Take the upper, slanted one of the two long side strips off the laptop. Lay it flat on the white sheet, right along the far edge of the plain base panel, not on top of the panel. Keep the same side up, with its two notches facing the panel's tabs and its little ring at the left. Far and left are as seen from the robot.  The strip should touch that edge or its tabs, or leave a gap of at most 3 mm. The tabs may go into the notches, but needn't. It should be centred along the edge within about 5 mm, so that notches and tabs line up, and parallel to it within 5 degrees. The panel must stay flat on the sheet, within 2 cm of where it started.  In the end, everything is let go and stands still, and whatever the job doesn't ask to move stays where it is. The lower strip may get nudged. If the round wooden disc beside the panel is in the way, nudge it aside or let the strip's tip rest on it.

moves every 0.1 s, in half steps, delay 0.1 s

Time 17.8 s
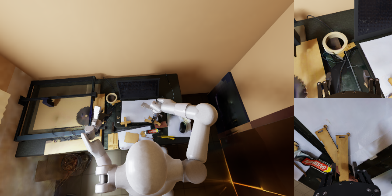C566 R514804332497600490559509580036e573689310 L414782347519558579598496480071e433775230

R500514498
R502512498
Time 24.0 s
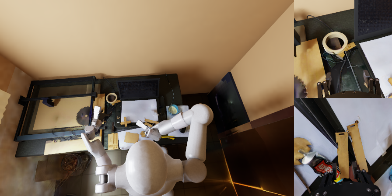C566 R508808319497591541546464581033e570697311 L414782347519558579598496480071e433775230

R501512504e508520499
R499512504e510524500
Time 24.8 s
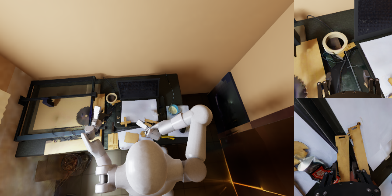C566 R508812321497591542545464582033e571702311 L414782347519558579598496480071e433775230

R502504502
R502504502
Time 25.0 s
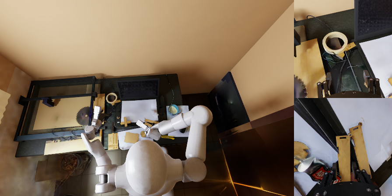C566 R508813321497591541545464582033e572704311 L414782347519558579598496480071e433775230

R501504504
R501502504
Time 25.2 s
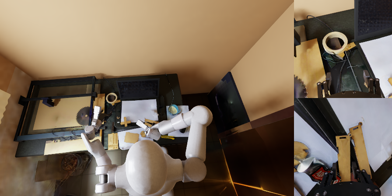C566 R508813321497591541545464582033e572704311 L414782347519558579598496480071e433775230

hold
hold
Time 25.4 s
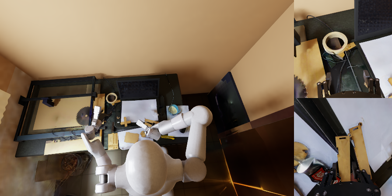C566 R508813322497591541545464582033e572704311 L414782347519558579598496480071e433775230

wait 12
R500502500500500500494
R500504500500500500494
R498502500500500500489
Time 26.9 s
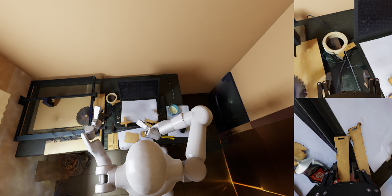C566 R509813322497591542545464582031e572704311 L414782347519558579598496480071e433775230

R498502498498500500490
R498502498498500500493
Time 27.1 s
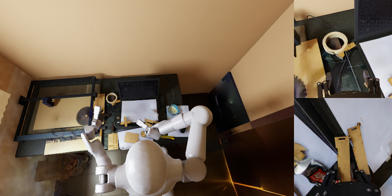C566 R509813322497591542545464581026e572704311 L414782347519558579598496480071e433775230

R499502496498500500494
R499502496500498500495
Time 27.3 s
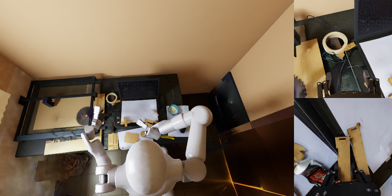C566 R509813322498591542545464582025e572704311 L414782347519558579598496480071e433775230

R499502496500498500495
R499502496498500500505
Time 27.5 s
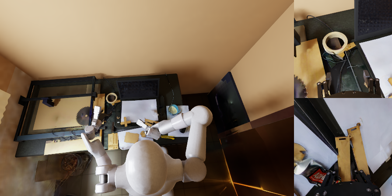C566 R509813322497591542545464582025e572704311 L414782347519558579598496480071e433775230

R499502496
R499500496
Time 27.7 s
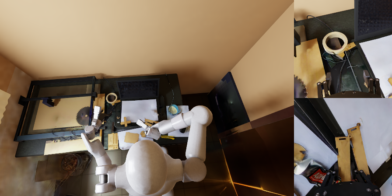C566 R509813322498591542545464582025e572704311 L414782347519558579598496480071e433775230

R499500496
hold
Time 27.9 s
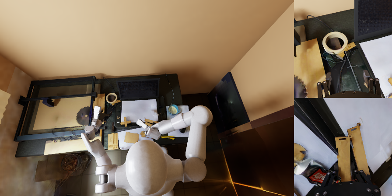C566 R509813322498591541545464582025e572704311 L414782347519558579598496480071e433775230

hold
R499488496
R499474492
R478448486492492499500
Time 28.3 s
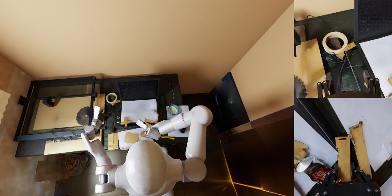C566 R509812321498592540545465582025e572703311 L414782347519558579598496480071e433775230

R461434479482488497500
R438448481480484499500
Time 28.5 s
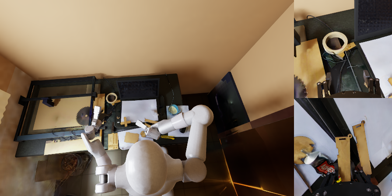C566 R508810318498593536543468584025e572701311 L414782347519558579598496480071e433775230

R430470484480484499500e464496506
R445486490486488498500e468508507
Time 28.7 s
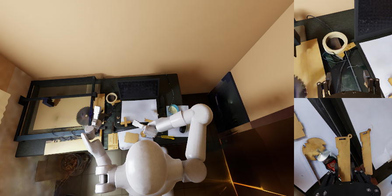C566 R501803315497597526536477590025e569697312 L414782347519558579598496480071e433775230

R441498488482488499500
R434506484476484496500
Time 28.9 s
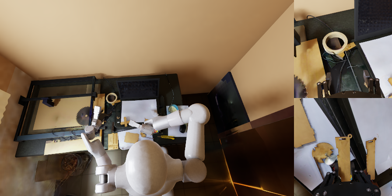C566 R495803313497598519532482593024e565698312 L414782347519558579598496480071e433775230

R443504492484488497500
R442510494484488497500
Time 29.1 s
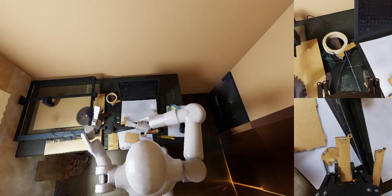C566 R489803311498599511527490596024e560700313 L414782347519558579598496480071e433775230

R440516494480486497500
R442516496482490499500e440512498
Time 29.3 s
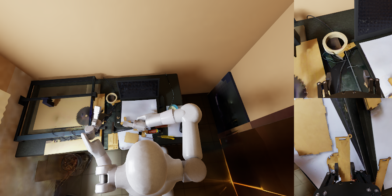C566 R484804310499600504522496597024e555702313 L414782347519558579598496480071e433775230

R454518498490496500500e444498494
R466516510
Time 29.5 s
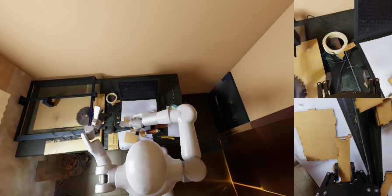C566 R478806308499600497520503598024e550704313 L414782347519558579598496480071e433775230

R472516509
R479514504
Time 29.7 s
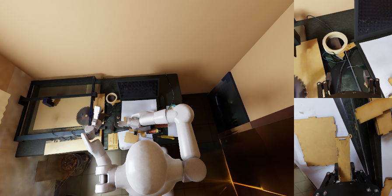C566 R476807309499600497519503598024e546703312 L414782347519558579598496480071e433775230

R483512503e472494495
R485508503e474488496
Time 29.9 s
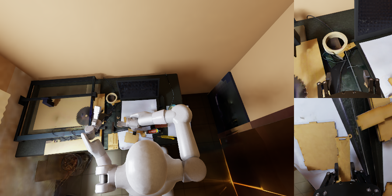C566 R473809309499600497519504598024e543704312 L414782347519558579598496480071e433775230

R486504508502498498500
R486506508
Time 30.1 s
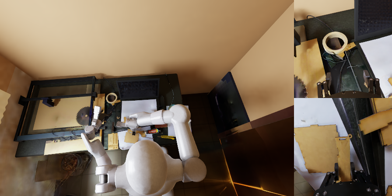C566 R472810309499600496519504598024e541704311 L414782347519558579598496480071e433775230

R489508506
R491506505
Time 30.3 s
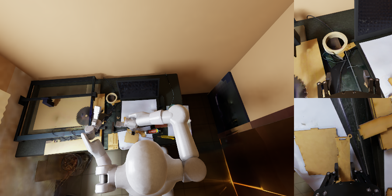C566 R470811309500600496519504598024e539704311 L414782347519558579598496480071e433775230

R495504505
R499502506
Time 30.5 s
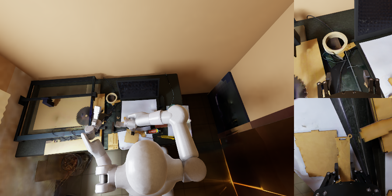C566 R470811309500600496519504598024e539705311 L414782347519558579598496480071e433775230

R501500504
R501500504
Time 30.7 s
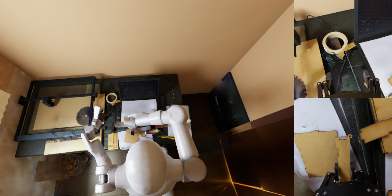C566 R470812309500600496519504598024e538705311 L414782347519558579598496480071e433775230

R501500506
R501500504
hold
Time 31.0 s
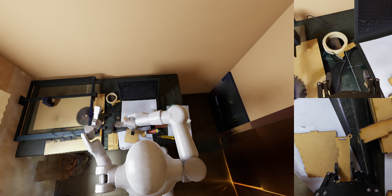C566 R470812310500600497518503598024e538705311 L414782347519558579598496480071e433775230

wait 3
R495504503500498500500
R491508505
